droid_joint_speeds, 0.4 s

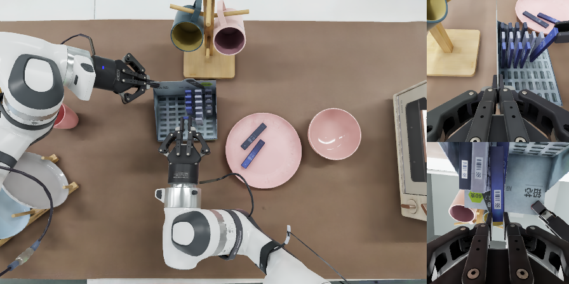R joints 36 27 17 -112 -116 114 -47, 577 68 139, 99 -3 -14, 2 100 -9, 17. L joints -1 29 -12 -91 -52 117 108, 681 155 129, 1 -77 -64, -100 -1 0, 3. Camera 439 -1 854, 12 0 -99, -1 -100 0

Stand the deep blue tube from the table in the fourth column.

[0.00, 0.03, 0.00, 0.00, -0.03, -0.02, 0.01, 1.00, 0.00, 0.00, 0.00, 0.00, 0.00, 0.00, 0.00, 1.00]
